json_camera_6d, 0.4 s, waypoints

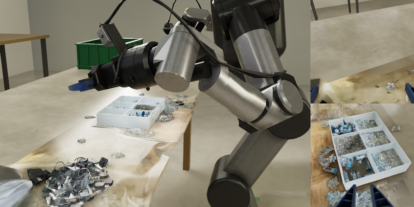R 34 -163 1430, -43 73 -53, -86 -15 49, 16. L -159 -47 848, -75 12 64, 61 -21 76, 101. Camera 401, 0 -96 -27
{"right": {"position": [0.034, -0.163, 1.430], "rotation": [-0.275, -0.664, -0.696, -0.860, -0.155, 0.487], "gripper": 0.016}, "left": {"position": [-0.159, -0.047, 0.848], "rotation": [-0.232, -0.969, -0.086, 0.614, -0.214, 0.760], "gripper": 0.101}}

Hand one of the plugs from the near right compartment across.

{"right": {"position": [0.013, -0.137, 1.411], "rotation": [0.001, -0.447, -0.895, -0.990, -0.128, 0.062], "gripper": 0.016}, "left": {"position": [-0.159, -0.047, 0.848], "rotation": [-0.232, -0.969, -0.086, 0.614, -0.214, 0.760], "gripper": 0.101}}
